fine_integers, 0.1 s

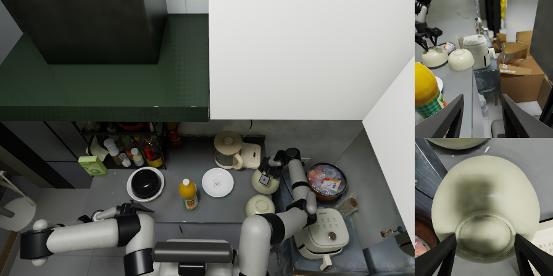R 476 -329 105, -1 0 -100, 49 87 -1, 59. L 199 206 278, -6 -98 -20, -99 8 -10, 39. Camera -108 -43 1290, 56 2 -83, 1 -100 -2
47617,-32860,10547,-7944,-30313,83,5924,19896,20565,27786,12478,-14603,11375,3909

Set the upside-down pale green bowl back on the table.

47609,-32868,10508,-7946,-30309,83,5615,20169,22040,27805,12729,-15151,11566,4080
